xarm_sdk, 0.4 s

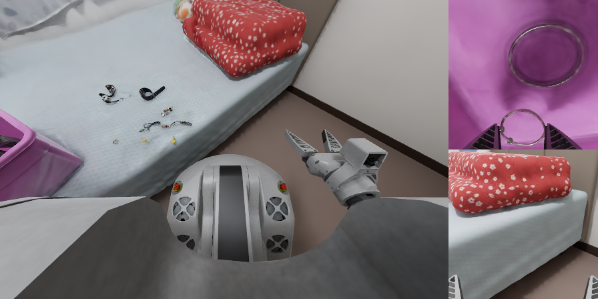R 287 -258 121, 94 0 -34, 0 -100 1, 119. L 259 811 58, 37 42 -83, -77 64 -2, 42. Base. Head 0 62. Camera 35 25 482, 46 0 -89, 0 -100 0
right.set_servo_cartesian([287.1, -257.6, 120.5, 178.7, -69.9, 1.4])
right.set_gripper_position(843)
left.set_servo_cartesian([258.7, 810.7, 58.2, -178.8, 34.3, -129.1])
left.set_gripper_position(297)
base.move(0.0, 0.0, 0.0)
head.move(0.0, 62.2)

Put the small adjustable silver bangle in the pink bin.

left.set_servo_cartesian([260.9, 813.6, 43.5, -179.1, 34.5, -130.9])
left.set_gripper_position(258)
head.move(0.0, 62.1)
